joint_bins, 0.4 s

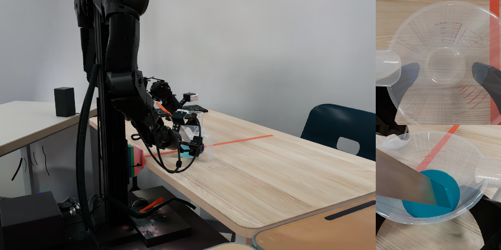R joints -10 21 -43 64 20 -5 26, 232 -61 31, 80 44 -40, 47 -88 -2, 82. L joints -3 -4 21 75 -11 20 36, 323 99 36, 61 0 -79, 3 -100 2, 81. Camera -338 -1091 387, 46 85 -24, 88 -48 0

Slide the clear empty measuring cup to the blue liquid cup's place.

149 145 110 119 113 169 133 212 104 109 151 112 111 85 127 211
